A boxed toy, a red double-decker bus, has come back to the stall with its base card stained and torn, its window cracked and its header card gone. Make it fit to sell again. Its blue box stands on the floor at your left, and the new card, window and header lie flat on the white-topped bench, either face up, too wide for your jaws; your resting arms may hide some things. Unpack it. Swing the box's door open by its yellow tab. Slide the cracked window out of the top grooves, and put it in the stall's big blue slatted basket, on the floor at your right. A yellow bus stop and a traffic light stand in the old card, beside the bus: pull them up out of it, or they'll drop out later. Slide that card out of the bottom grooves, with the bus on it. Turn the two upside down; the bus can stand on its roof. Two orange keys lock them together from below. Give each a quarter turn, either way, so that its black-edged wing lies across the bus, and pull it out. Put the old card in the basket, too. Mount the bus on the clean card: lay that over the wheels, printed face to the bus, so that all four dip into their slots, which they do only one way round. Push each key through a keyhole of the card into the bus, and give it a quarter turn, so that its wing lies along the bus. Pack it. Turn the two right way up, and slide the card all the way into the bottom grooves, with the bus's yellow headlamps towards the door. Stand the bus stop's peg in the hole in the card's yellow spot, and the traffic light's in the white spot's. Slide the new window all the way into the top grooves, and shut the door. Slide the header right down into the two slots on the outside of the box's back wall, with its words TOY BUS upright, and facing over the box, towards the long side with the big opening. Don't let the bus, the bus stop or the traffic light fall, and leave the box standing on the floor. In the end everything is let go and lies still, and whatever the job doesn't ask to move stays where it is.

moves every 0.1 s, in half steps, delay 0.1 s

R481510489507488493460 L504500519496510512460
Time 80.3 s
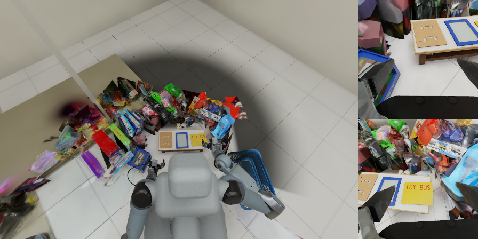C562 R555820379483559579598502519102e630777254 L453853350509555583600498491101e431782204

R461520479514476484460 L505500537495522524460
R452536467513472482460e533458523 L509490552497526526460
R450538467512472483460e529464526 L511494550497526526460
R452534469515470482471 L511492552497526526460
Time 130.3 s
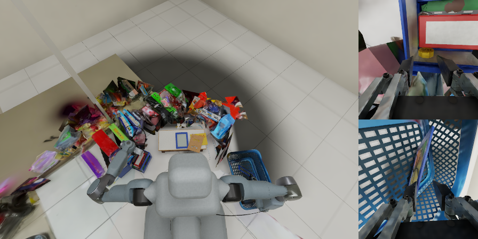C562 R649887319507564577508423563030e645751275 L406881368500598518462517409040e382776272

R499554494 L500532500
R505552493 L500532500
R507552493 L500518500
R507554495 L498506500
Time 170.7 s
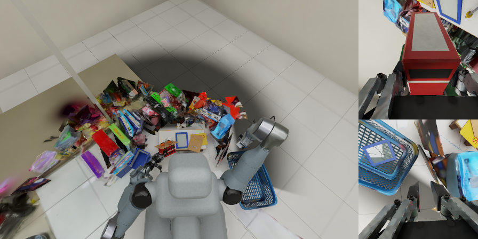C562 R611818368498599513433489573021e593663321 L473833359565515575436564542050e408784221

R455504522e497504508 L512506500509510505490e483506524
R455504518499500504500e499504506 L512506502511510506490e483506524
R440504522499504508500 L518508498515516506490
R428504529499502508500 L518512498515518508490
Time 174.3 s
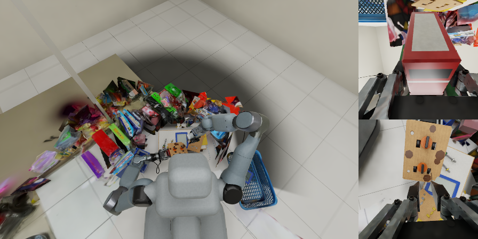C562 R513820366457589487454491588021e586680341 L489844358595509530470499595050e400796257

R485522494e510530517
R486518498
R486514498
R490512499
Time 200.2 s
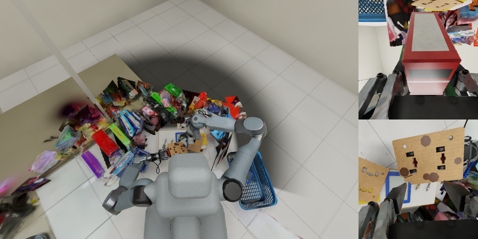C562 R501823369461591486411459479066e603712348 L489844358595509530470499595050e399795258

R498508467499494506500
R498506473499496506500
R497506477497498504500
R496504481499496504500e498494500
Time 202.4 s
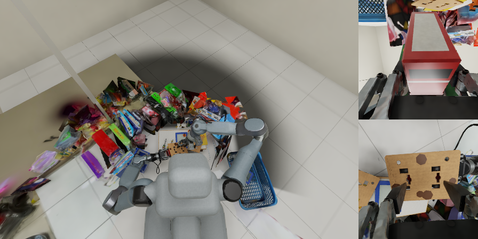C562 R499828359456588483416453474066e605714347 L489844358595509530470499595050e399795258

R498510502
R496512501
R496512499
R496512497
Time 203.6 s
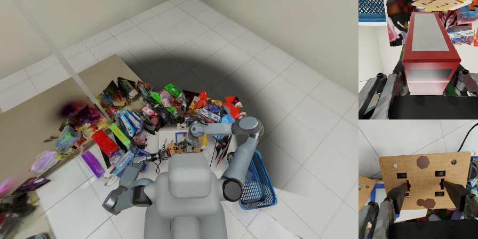C562 R496835358456588484416453472066e599715351 L489844358595509530470499595050e399795258

R494512499e485494506
R496512501
R496510503
R496506501
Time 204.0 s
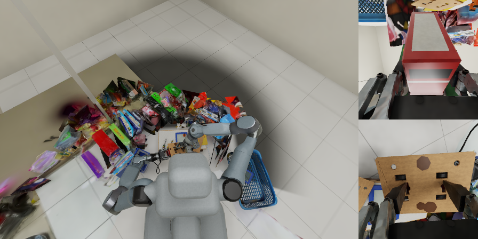C562 R495837358456588484416453473066e597715352 L489844358595509530470499595050e399795258

hold
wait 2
R500500500500500502495
R500500500500500502495
R502500500500500500493
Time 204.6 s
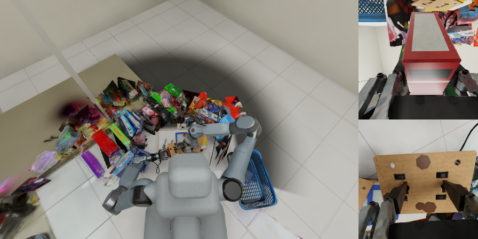C562 R495838358456588484416453473063e597715352 L489844358595509530470499595050e399795258

R500500500500500500493
R500500500500500500493
R500500500500500500495
R502500500500500500506
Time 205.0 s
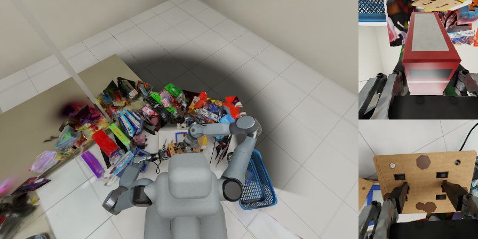C562 R495838358455588484416453473062e597715352 L489844358595509530470499595050e399795258

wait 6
R502498500
R502494500
R512474504
R521454509
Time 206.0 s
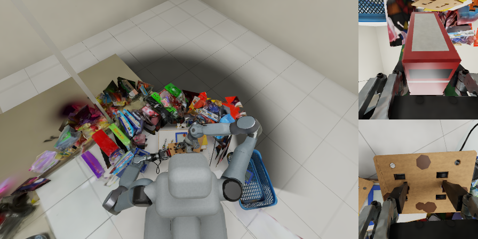C562 R496836358456588483416453473062e599713350 L489844358595509530470499595050e399795258

R548436521503502496500
R567428525503504494500e538426457
R573454526503506490500e527434463
R571484524504508488500
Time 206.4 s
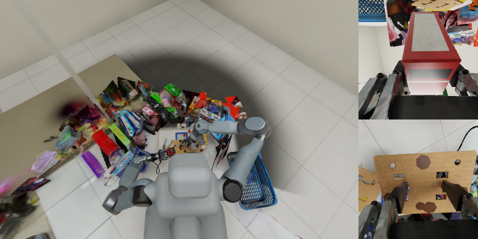C562 R508825362459590485414457474062e605704344 L489844358595509530470499595050e399795258

R572498518502508488500
R545496512501506492500
R543494512503506492500e502468484
R559494514503506490500e505464480
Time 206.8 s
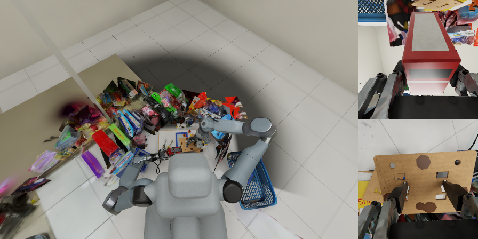C562 R520824365465593488410463478062e609699340 L489844358595509530470499595050e399795258

R572496518504508488500
R547496512501506492500
R545494510501506492500
R559492514503508490500
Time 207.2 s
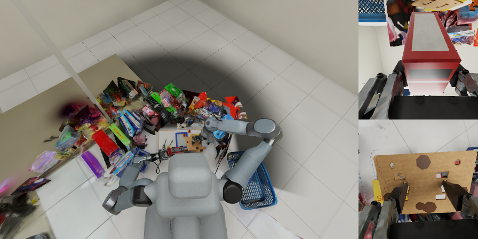C562 R531824367471595491407470481062e611694336 L489844358595509530470499595050e399795258

R571492516503510490500e508466473
R545494508501506494500e494468485
R549492509501506492500
R561490508501508490500
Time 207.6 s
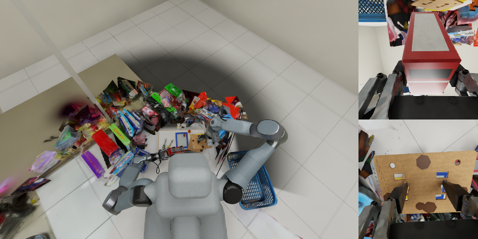C562 R543823369476597493404475486062e613690331 L489844358595509530470499595050e399795258

R571488512503510490500
R544490506503506494500
R546490504501508494500e494470481
R560488504501510492500e495464477
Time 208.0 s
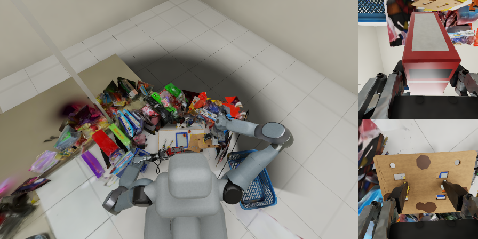C562 R554821370481598495402481492062e616687326 L489844358595509530470499595050e399795258

R576486508504510488500
R548488504503506494500
R544488500501508496500
R559486500501510492500e500474474
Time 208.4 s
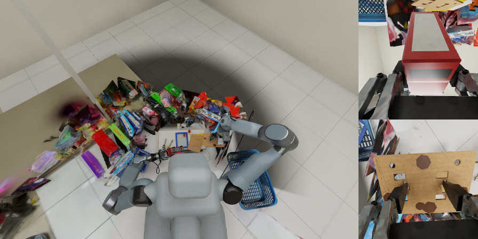C562 R566819371486599497401486497062e617682321 L489844358595509530470499595050e399795258

R571486499501512490500e498468471
R546488500503508494500
R547488498503510496500
R559486494501512494500e502478472
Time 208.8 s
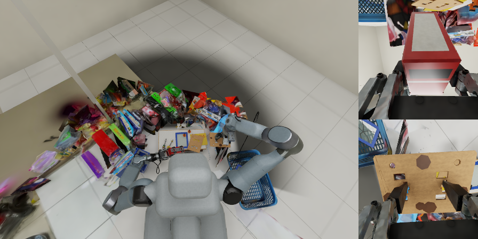C562 R578817371491600499400491504062e618679316 L489844358595509530470499595050e399795258

R570484493501514492500e496472471
R547486496501508494500
R547488494503508496500
R560486490503512494500
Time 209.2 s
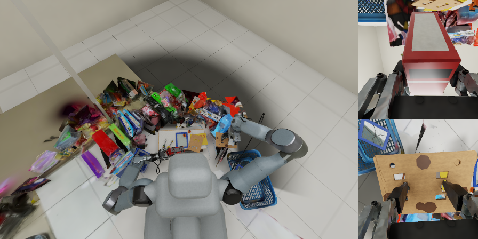C562 R589815369495600500401495511062e618675311 L489844358595509530470499595050e399795258

R571484485501516494500e492472471
R543488492501510496500e479470489
R548488490501510494500
R557486483503514496500
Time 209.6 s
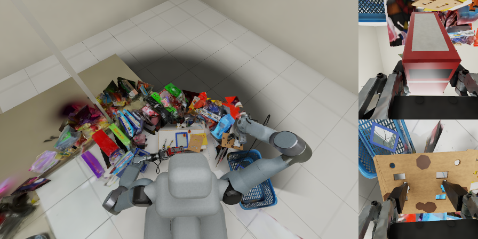C562 R601813366499600501402499519062e618672306 L489844358595509530470499595050e399795258

R568486477503516496500
R545490484501510496500e484478486
R543490482500512498500e475472493
R556490473501514496500
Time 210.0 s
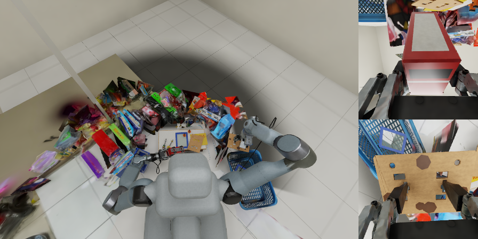C562 R611811362501600501404501528062e618669300 L489844358595509530470499595050e399795258

R569490467501518494500
R543492482503512496500
R540496475502512498500e485484488
R547496464500516500500e483480488
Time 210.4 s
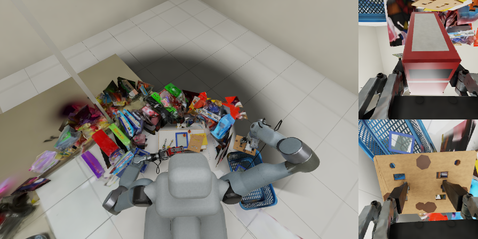C562 R621810357503600502407502537062e617666296 L489844358595509530470499595050e399795258

R563496454498518498500
R540496473500512498500
R536498473502514498500
R542502459502518500500e487486490
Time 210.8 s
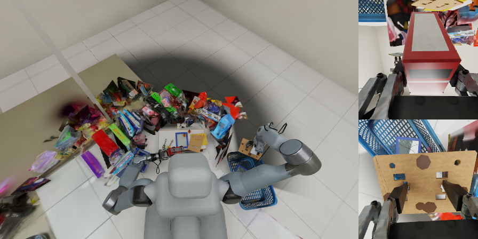C562 R631810349505600501411504546062e615664293 L489844358595509530470499595050e399795258

R548506446502520500500e485486492
R535502462500512498500
R527506461500512502500
R531510452500518502500
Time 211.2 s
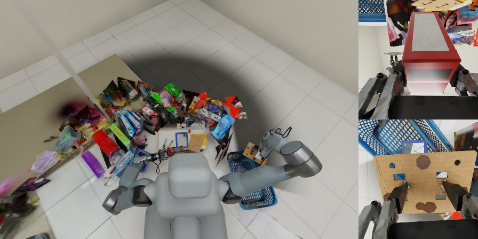C562 R638811340504600501417503555062e614662291 L489844358595509530470499595050e399795258

R539516439500522502500e499498496
R523510463502514502500e493496505
R520516458500512502500
R519526448499516504500
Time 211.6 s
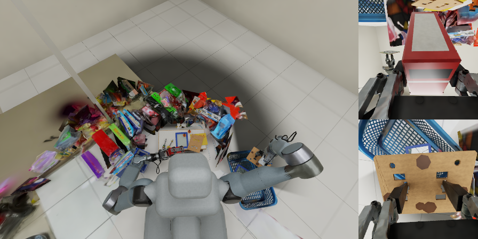C562 R644814331503600501424502565062e615663290 L489844358595509530470499595050e399795258

R521532436499520504500
R513520461500512502500
R508532473500508502500e512516514
R507552475502508502500e526528520
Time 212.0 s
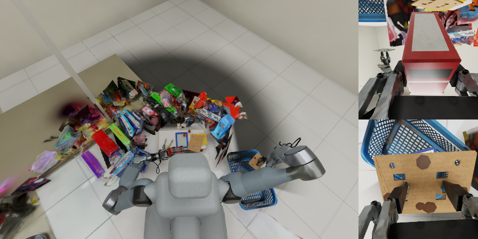C562 R647820322500600500430500572062e619666289 L489844358595509530470499595050e399795258

R511564461498510502500
R507538477498506502500
R505540491
R504558497
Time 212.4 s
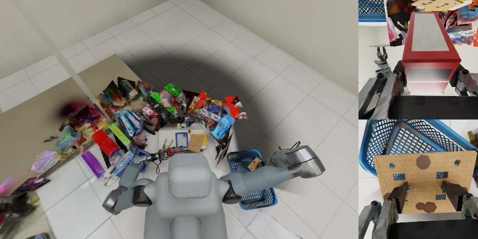C562 R648830317499600499433500574062e624672292 L489844358595509530470499595050e399795258

R499572492
R502544498
R504544501
R506560501
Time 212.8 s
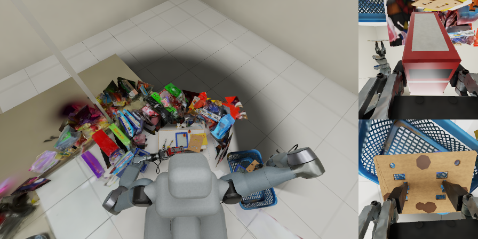C562 R648842315499600499433500574062e631682292 L489844358595509530470499595050e399795258

R499572494
R502544500
R504544503
R506560501
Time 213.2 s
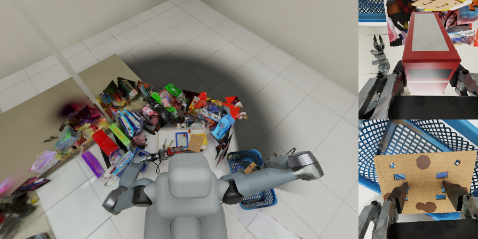C562 R648854314499600499433500574062e637692291 L489844358595509530470499595050e399795258

R501572494
R504544501
R506544503
R506560503
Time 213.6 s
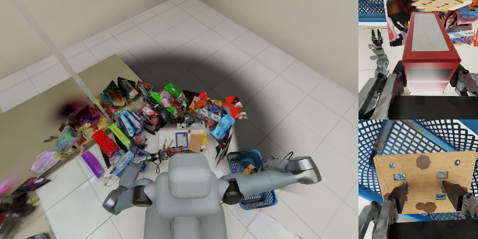C562 R648865312499600499433500574062e643704288 L489844358595509530470499595050e399795258

R501572496
R504544503
R506544503
R508560503
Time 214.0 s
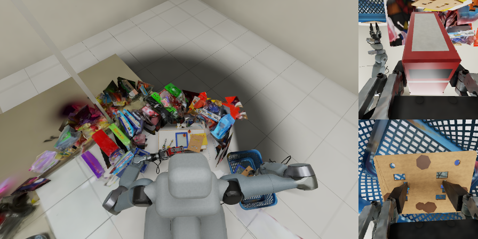C562 R648877311499600499433500574062e646717283 L489844358595509530470499595050e399795258

R501572496
R506544503
R507544507
R509554509
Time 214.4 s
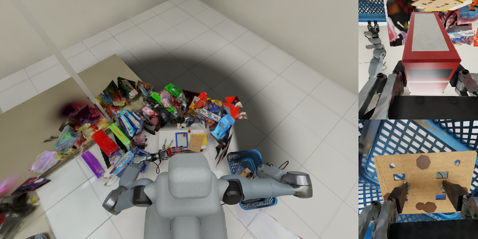C562 R648889310499600499433501574062e647731276 L489844358595509530470499595050e399795258

R501558504
R507534509
R506526513
R507528511
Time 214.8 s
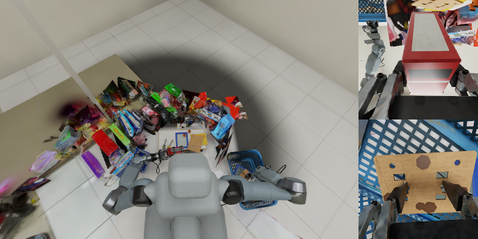C562 R648898309499600499433500574062e647742271 L489844358595509530470499595050e399795258

R503528508
R505520507
R505516507
R503514504
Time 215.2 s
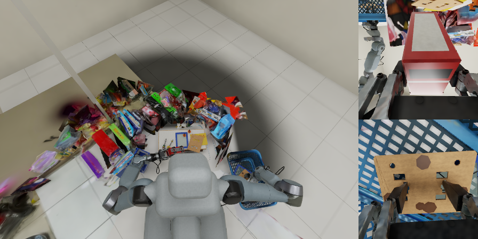C562 R647903310499600499433500574062e645748269 L489844358595509530470499595050e399795258

R504514503
R504514503
R504514503
R503508504
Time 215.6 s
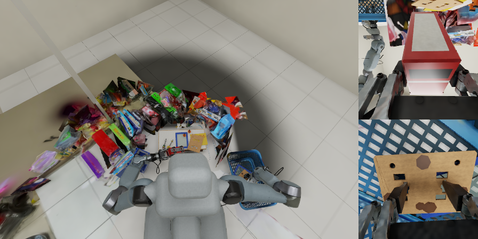C562 R647906309499600499433500574062e645751268 L489844358595509530470499595050e399795258

R503502504
R503500504
R503500504
R503500504
R503498504
hold
Re499502492
Re499502492
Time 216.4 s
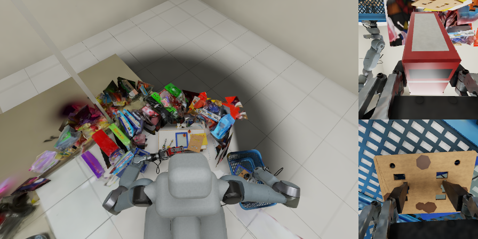C562 R648907310499600499433500574062e644752267 L489844358595509530470499595050e399795258

hold
hold
hold
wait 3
R500500500502500500514
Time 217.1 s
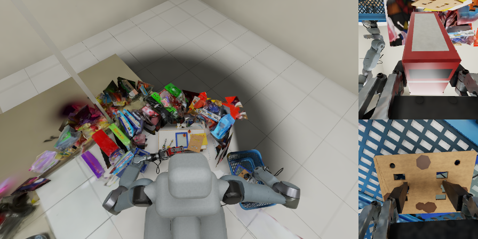C562 R648907310499600499433500574062e644752267 L489844358595509530470499595050e399795258

R500500500502500500507
hold
hold
hold
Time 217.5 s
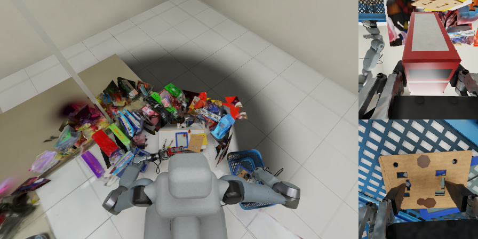C562 R648907310499600500433499575069e645750268 L489844358595509530470499595050e399795258

hold
R500454500
R502410500
R501386508
R491388505
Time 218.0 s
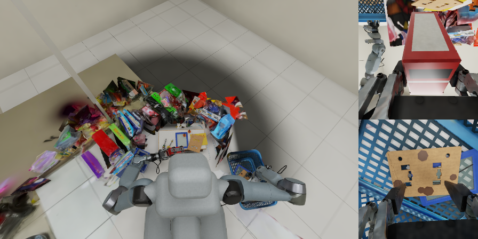C562 R649892312499600501434499575069e646734274 L489844358595509530470499595050e399795258

R490390501
R492390497
R495390495
R496388499
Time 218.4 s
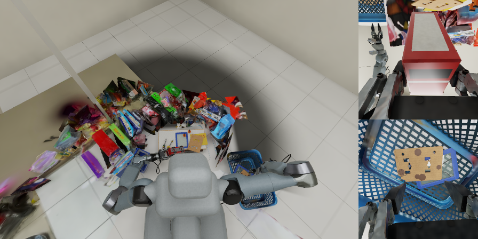C562 R648868314499600501433499575069e642706290 L489844358595509530470499595050e399795258

R497386504
R497386506
R497386506
R499386508e427400514
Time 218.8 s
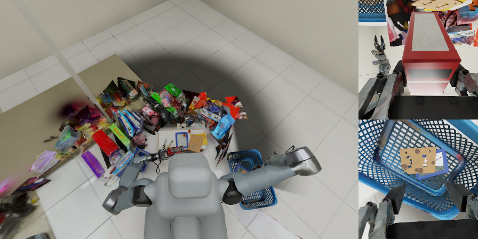C562 R648845315499600500433499574069e630683297 L489844358595509530470499595050e399795258

R496388516e424408510
R495392524
R483414554506500497500
R475432581511498495500
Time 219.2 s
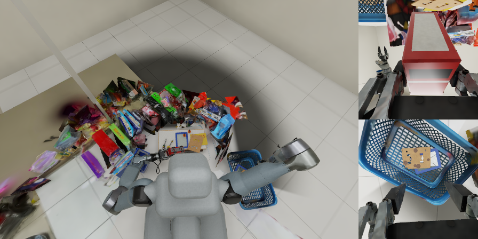C562 R647823322500600501433499575069e617667298 L489844358595509530470499595050e399795258

R467464582510498497500
R471484577508498497500
R471496567506496499500
R482496546504496499500
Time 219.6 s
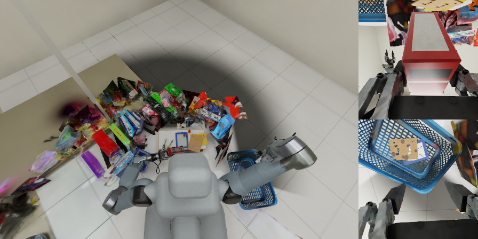C562 R641818337502600508432496573069e612663299 L489844358595509530470499595050e399795258

R482498546504500499500
R474498557506500499500
R465496568508498499500
R478498543
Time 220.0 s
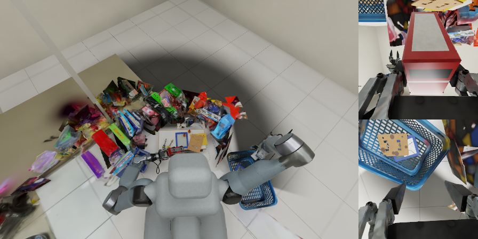C562 R635818348503599512432493573069e611663302 L489844358595509530470499595050e399795258

R472500541504500499500
R465500550506502499500
R452500560506500501500
R469500538
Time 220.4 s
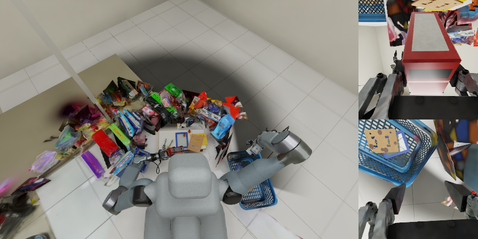C562 R628818358503599515433491573069e610664305 L489844358595509530470499595050e399795258

R467500536504500503500
R458502545504502503500
R446502553506502503500
R465500536
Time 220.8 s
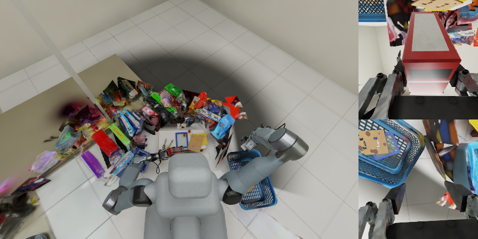C562 R620818366502598518434487574069e609665309 L489844358595509530470499595050e399795258

R462502529502502502500
R449504535502504502500
R438502544503502504500
R458502527
